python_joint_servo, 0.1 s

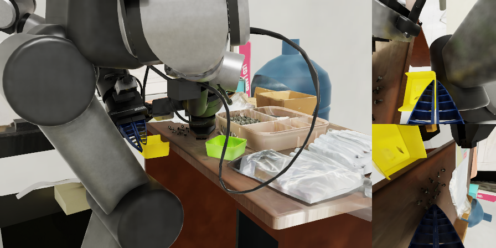R joints 10 -33 49 -116 161 -27 -18, 206 29 10, 39 69 -61, 29 54 79, 0. L joints 28 36 -28 -115 -111 -53 12, 61 51 -18, -2 -76 -64, -99 12 -11, 2. Camera -297 -723 267, 51 82 -26, 85 -53 0
right.servo_j([0.171, -0.578, 0.848, -2.021, 2.813, -0.463, -0.316])
right.gripper.move(0.000)
left.servo_j([0.487, 0.637, -0.485, -2.007, -1.935, -0.917, 0.210])
left.gripper.move(0.002)

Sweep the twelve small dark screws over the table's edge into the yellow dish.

right.servo_j([0.096, -0.666, 0.916, -2.023, 2.715, -0.435, -0.352])
left.servo_j([0.486, 0.635, -0.490, -2.008, -1.941, -0.919, 0.208])
left.gripper.move(0.000)
